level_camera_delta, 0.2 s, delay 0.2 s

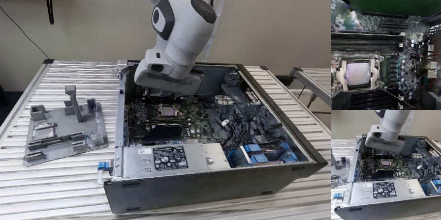R 28 370 457, -24 96 10, -96 -23 -15, 76. Camera 477, 8 69 72, 99 -11 0

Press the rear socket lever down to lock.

R482500529499502512502
